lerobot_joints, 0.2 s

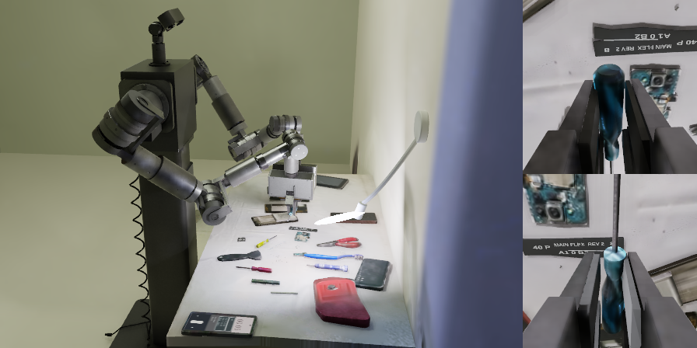R joints 136 -114 -94 -69 0 112 116, 441 -12 85, 1 25 -97, -99 11 2, 11. L joints -125 -107 147 -83 -27 108 -151, 445 24 86, -1 -14 -99, 99 -12 0, 12. Camera 511 -1777 869, -9 93 -34, 100 10 0
{"right_j1.pos": 135.6, "right_j2.pos": -114.2, "right_j3.pos": -93.9, "right_j4.pos": -69.3, "right_j5.pos": -0.5, "right_j6.pos": 112.5, "right_j7.pos": 115.9, "right_grip.pos": 14, "left_j1.pos": -125.2, "left_j2.pos": -107.0, "left_j3.pos": 147.2, "left_j4.pos": -83.3, "left_j5.pos": -27.3, "left_j6.pos": 107.8, "left_j7.pos": -151.2, "left_grip.pos": 15}

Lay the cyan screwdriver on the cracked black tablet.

{"right_j1.pos": 135.6, "right_j2.pos": -114.2, "right_j3.pos": -93.9, "right_j4.pos": -69.4, "right_j5.pos": -0.7, "right_j6.pos": 112.4, "right_j7.pos": 116.1, "right_grip.pos": 45, "left_j1.pos": -125.2, "left_j2.pos": -107.0, "left_j3.pos": 147.2, "left_j4.pos": -83.3, "left_j5.pos": -27.2, "left_j6.pos": 107.8, "left_j7.pos": -151.2, "left_grip.pos": 0}
